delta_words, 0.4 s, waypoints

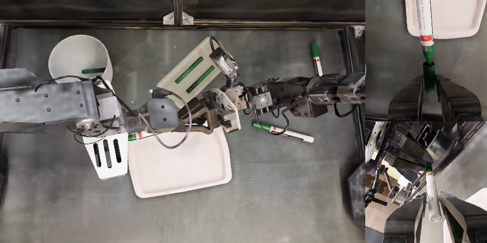R -10 575 139, -95 -3 -32, -21 82 54, 13. L -126 565 104, -5 100 -2, 24 -1 -97, 12. Camera 703, 1 97 25, 100 -1 0

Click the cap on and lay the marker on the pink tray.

R right 0 tipaway 0 close 13 L right 13 down 1 away 3 tipaway 0 close 12
